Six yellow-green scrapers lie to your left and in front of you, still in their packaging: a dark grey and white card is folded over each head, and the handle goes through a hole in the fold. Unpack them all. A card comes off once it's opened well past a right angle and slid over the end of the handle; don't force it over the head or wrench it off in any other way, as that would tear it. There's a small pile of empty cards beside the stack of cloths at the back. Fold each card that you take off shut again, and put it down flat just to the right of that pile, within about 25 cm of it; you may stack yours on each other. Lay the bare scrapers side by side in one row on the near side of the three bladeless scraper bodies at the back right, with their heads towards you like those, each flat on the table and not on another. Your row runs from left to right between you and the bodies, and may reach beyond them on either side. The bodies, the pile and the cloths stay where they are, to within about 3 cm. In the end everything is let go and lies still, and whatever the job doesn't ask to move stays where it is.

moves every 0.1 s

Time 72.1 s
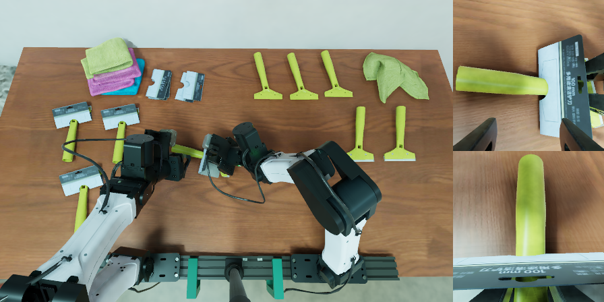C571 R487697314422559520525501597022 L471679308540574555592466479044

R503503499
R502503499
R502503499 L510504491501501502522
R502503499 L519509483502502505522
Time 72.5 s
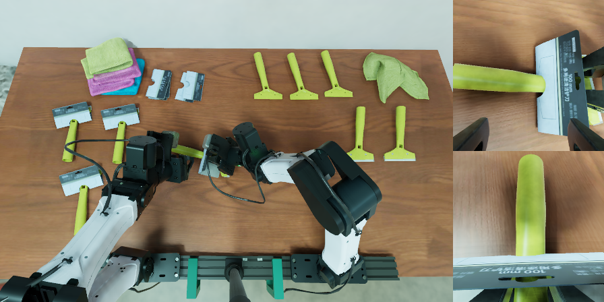C571 R487697314422559520526501597022 L474680305540574554592467477060

R502503499 L520516487502501507533
R502503499 L515521497503498509523
R502503499 L505523506501496508510
R502503499 L498525509498495507500
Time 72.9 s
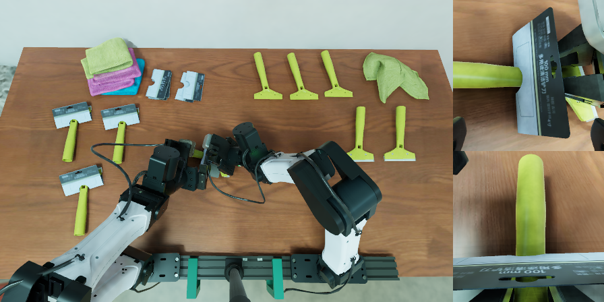C571 R487697314422559520526501597022 L481684304537574556593474472088

R502503499 L494517508498496505500
R502503499 L496509505499497503500
R502503499 L498503503
R502503499 L499502503
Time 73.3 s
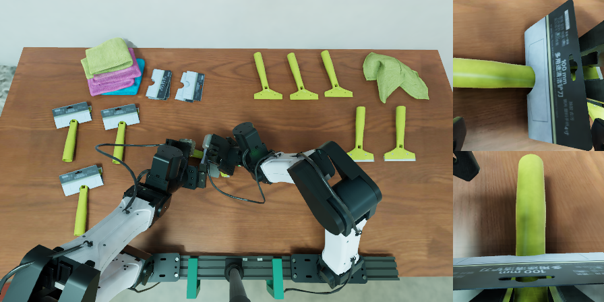C571 R487697314422559520526501597022 L479687305533576556594477475088

R502503499 L499503502499499501472
R502503499 L500503502499500500472
R502503499 L500502502500500500487
R502502499 L500500502
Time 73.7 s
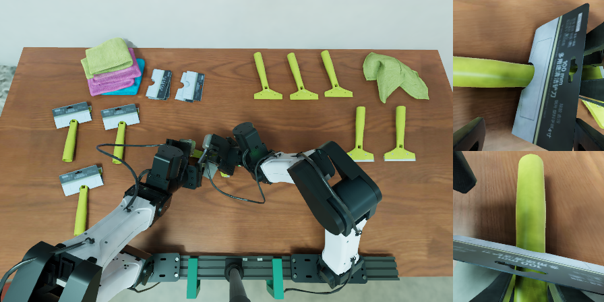C571 R487697314422559520526501597022 L479688305533576556594477475061

R502502499 L500499502
R502503499
R502503499 L501499505500500500480
R502503499 L502497510500500500480
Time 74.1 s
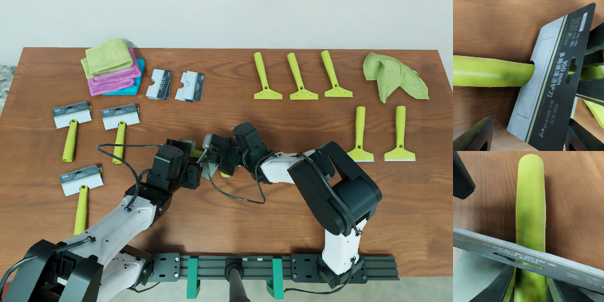C571 R487697314422559520526501597022 L479689305533577555594477476046

R502503499 L502496511501500500480
R501503499 L503491513502500499489
R501502499 L503490511503500499495
R502502499 L503490510
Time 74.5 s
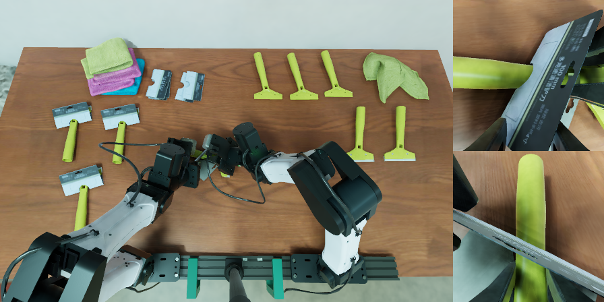C571 R487697314422559520526501597022 L480689306532578554594477476031

R502502499 L502492509502500499470
R502503499 L502492509502500499470
R501503499 L502492508502500499491
R501502499 L501494506
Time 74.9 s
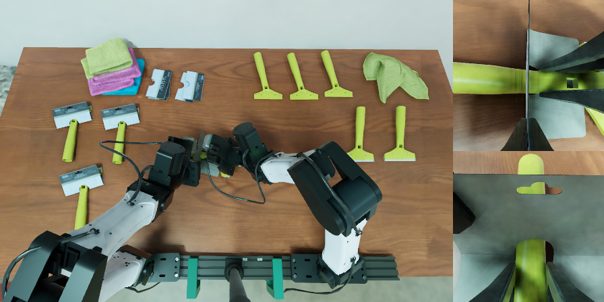C571 R487697314422559520526501597022 L480689307533577555594477476001

R502503499 L501494505
R502503499 L501494505
R502490500501500499490 L502478508504500499500
R502477500501500500490 L503461512506500498500
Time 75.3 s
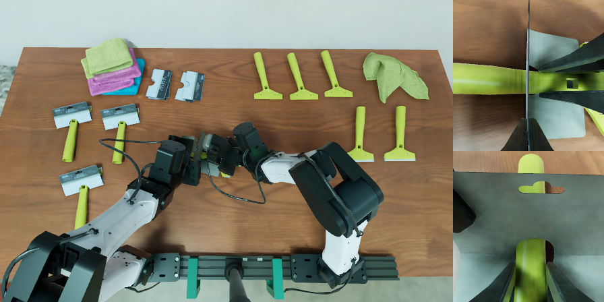C571 R488696314423561520526502596022 L481687306533579552594477476001

R506470499 L500454512508500498500
R508465500503499503490 L496450514510499498500
R515468497503498504490 L490456514509498499500
R523473496502497504490 L484463515509497500500
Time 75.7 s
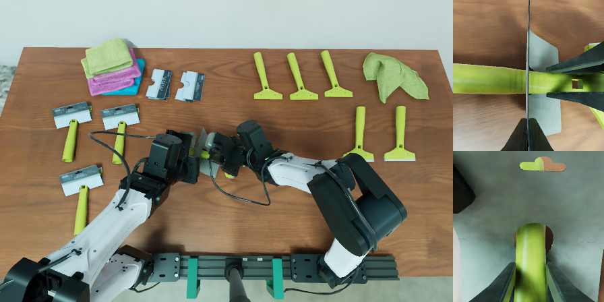C571 R492689312425563521529502596022 L480680306536579550593474475001

R530480494502496504490 L481470516509497501500
R533484492502495504490 L480474516509498502500
R534488491502495504490 L479479515508498502500
R536492492503496504490 L478482515508498502500
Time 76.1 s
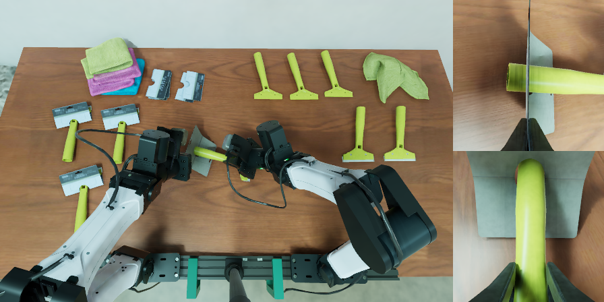C571 R504687309425564520529504596023 L475678307535579550594474477001

R534489493504499504490 L482483514508499503500
R532485495505501505490 L486485512508500504500
R531466502509512508490 L494492507509502510500
R529441515515522511490 L499505500507502516500
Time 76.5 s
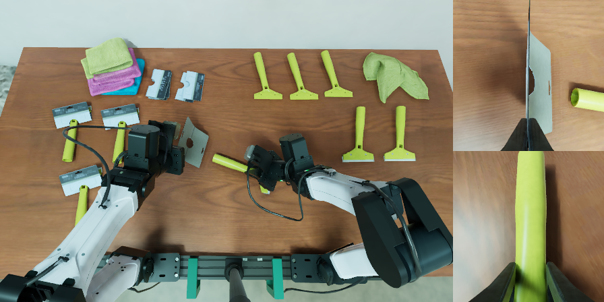C571 R522693302434571525542506591022 L471674312530577557595480476001

R538441524515529512490 L502512496507501524500
R544449532513531512490 L503519492507500530500
R552460536511529511490 L500525491507498536500
R554464537511527510490 L494532489507496541500
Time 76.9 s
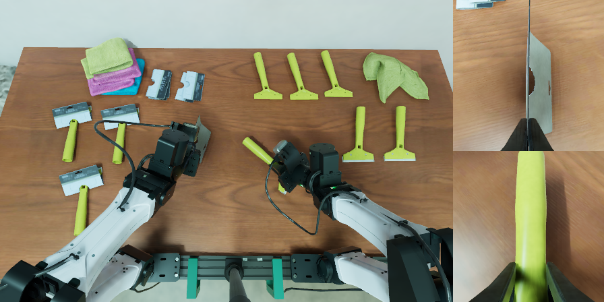C571 R541688307450569552573502568022 L477675313514575565595508471001

R556464541514524509490 L490536487507495544500
R556464542515522508490 L488535486508494545500
R555467542515522507490 L488536484507494544500
R554471541514522506490 L488530486509495542500
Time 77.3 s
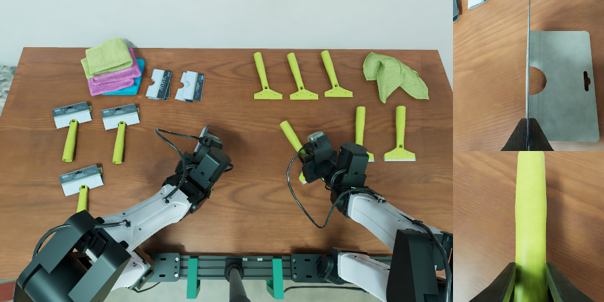C571 R564688316471567568592500540022 L480686311483570570584547472001

R552476540514523506490 L488518491510495536500
R551478541514525505490 L490509494511496531500
R541483538514527504490 L493496498511496523500
R534487536514530503490 L493490497509497517500
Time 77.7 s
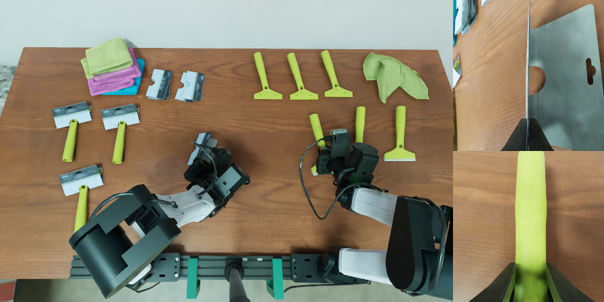C571 R581692322495565576600498508022 L480690310464558573567571477001

R519489530514527502490 L495470504508496508500
R506494522512524503490 L498455511507496501500
R497487519512514503490 L496451533507493497500
R496479520512507504490 L493452552507489495500
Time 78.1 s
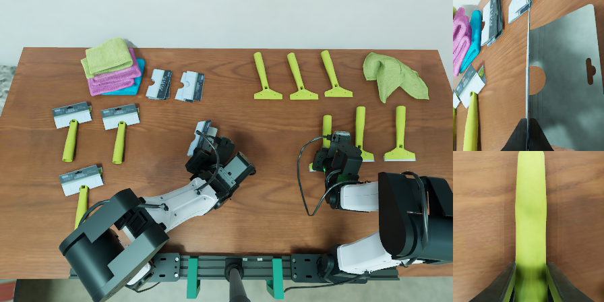C571 R586697323518564575598494482022 L480678317460553575568572485001

R495474522513502504490 L483475570502489500500
R491474523513497504490 L481497579497493503500
R488474524513495504490 L481515580493496506500
R487474524512493504490 L484518577491498506500
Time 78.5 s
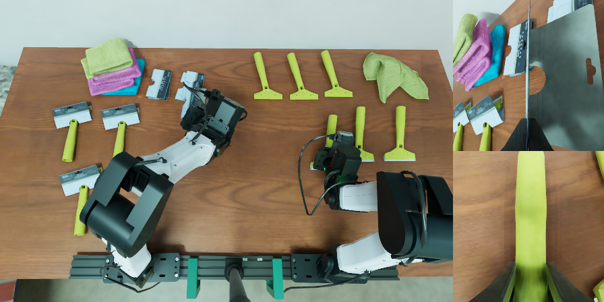C571 R587696323522562576597494477022 L474673346451552570571571497001

R487477521510493504490 L490516574492498504500
R488480519509494504490 L491515572493498503500
R490481517508495503490 L492516558494496501500
R493485512506496502490 L493518545495495501500
